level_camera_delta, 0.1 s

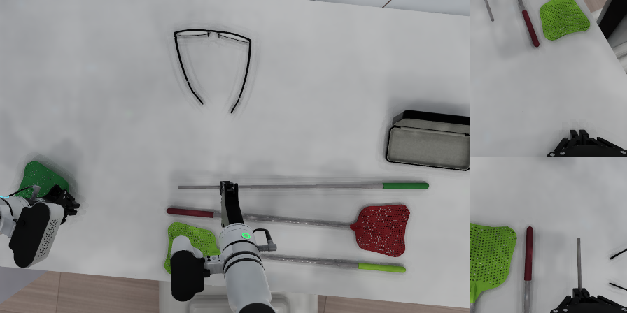R -38 799 -99, -17 88 45, 7 -45 89, 4. L -336 827 -143, 25 96 -11, -41 0 -91, 8. Camera 860, -2 100 -5, 100 2 0

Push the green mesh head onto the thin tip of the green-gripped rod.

R500499500500500500496 L514477504499496502492
